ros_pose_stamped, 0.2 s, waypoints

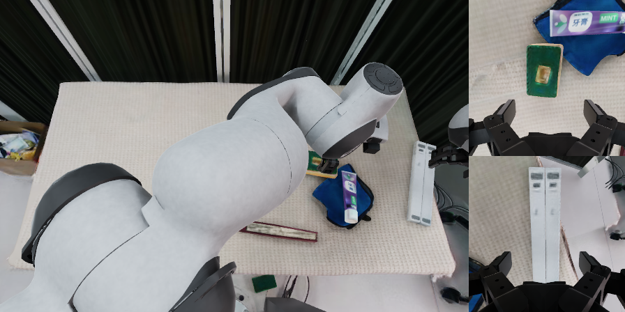R 452 -580 126, -1 0 -100, -28 -96 0, 85. L 484 -238 135, 1 0 -100, -99 11 -1, 85. Camera 180 2 848, 37 -1 -93, 3 -100 2
right_pose: {position: {x: 0.4518, y: -0.5804, z: 0.1259}, orientation: {x: 0.990, y: -0.143, z: -0.003, w: 0.001}}
right_gripper: {position: 0.0846}
left_pose: {position: {x: 0.4840, y: -0.2382, z: 0.1354}, orientation: {x: -0.667, y: 0.745, z: -0.002, w: 0.006}}
left_gripper: {position: 0.0846}

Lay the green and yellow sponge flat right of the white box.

right_pose: {position: {x: 0.4519, y: -0.5804, z: 0.1260}, orientation: {x: 0.990, y: -0.143, z: -0.003, w: 0.002}}
right_gripper: {position: 0.0850}
left_pose: {position: {x: 0.4967, y: -0.2647, z: 0.1198}, orientation: {x: -0.650, y: 0.760, z: 0.001, w: 0.002}}
left_gripper: {position: 0.0849}
